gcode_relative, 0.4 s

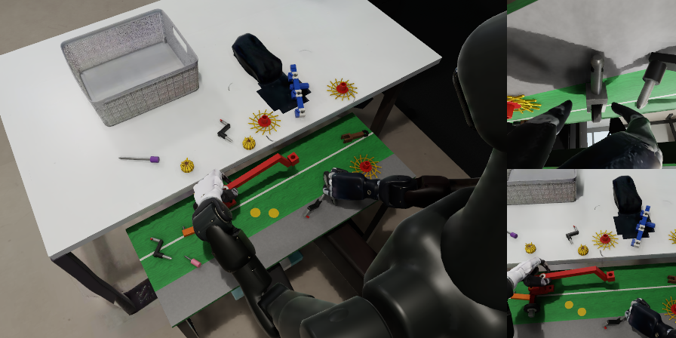R 384 -136 -96, 65 -15 -75, 28 96 5, 43, tips 1 82 169, -1 141 184, -14 93 121, -32 100 124, -51 106 119. L 465 151 11, 5 -63 -78, 100 6 1, 16, tips -4 103 162, -4 145 167, 12 111 112, 28 109 113, 48 110 110. Camera -14 345 882, 48 -26 -84, -47 -88 0

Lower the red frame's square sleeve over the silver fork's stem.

T1 G91 G1 X0.0 Y0.0 Z0.0 A0.0 B0.0 C0.0 S49.6
T2 G91 G1 X-1.4 Y10.5 Z4.6 A-3.9 B-0.3 C-0.4 S0.0
